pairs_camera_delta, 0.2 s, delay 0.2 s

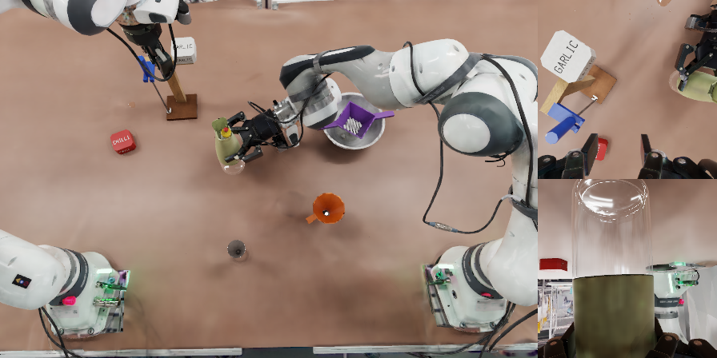R -130 -84 1006, -89 45 9, 41 86 -30, 69. L -257 -266 844, 1 32 95, 62 74 -25, 45. Camera 1055, -1 -33 -94

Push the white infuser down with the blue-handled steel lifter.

R: grip=-40 | L: position x=-27 y=-24 z=+7 rotation rx=-1.1 ry=-7.0 rz=-20.0 grip=-1
